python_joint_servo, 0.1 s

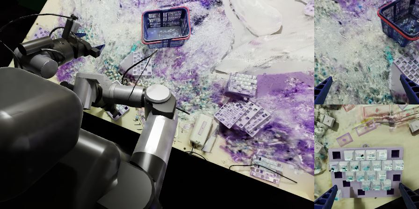R joints -74 -9 80 -98 -55 92 40, 224 65 62, 16 -8 -98, -43 -90 0, 92. L joints -7 8 7 -138 15 82 92, 438 212 220, 81 -14 -57, -16 -99 2, 103. Camera 125 -218 925, 20 9 -98, 38 -93 0
right.servo_j([-1.288, -0.159, 1.401, -1.702, -0.956, 1.607, 0.703])
right.gripper.move(0.092)
left.servo_j([-0.125, 0.142, 0.115, -2.407, 0.265, 1.437, 1.614])
left.gripper.move(0.103)

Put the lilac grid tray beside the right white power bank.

right.servo_j([-1.277, -0.151, 1.422, -1.665, -0.940, 1.574, 0.690])
